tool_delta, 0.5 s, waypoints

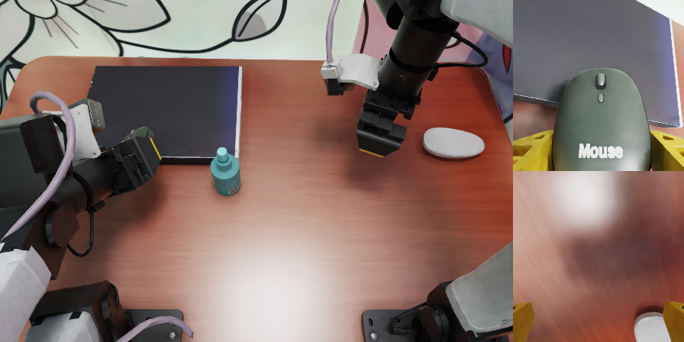R 183 460 323, -4 100 -4, 37 5 93, 87. L -198 484 276, 22 64 74, 90 -42 9, 57. Camera 581, -1 89 46, 100 1 0

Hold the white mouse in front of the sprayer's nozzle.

R438535507498501492501 L511485498510501527494
